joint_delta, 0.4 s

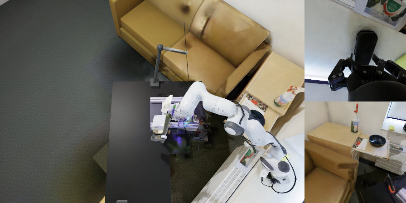R joints -33 64 -9 -68 20 148 -26, 642 -522 64, 28 -14 -95, 46 89 1, 77. Camera -291 -560 1757, 0 37 -93, 100 -1 0

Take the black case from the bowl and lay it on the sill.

R511414492411499507494501
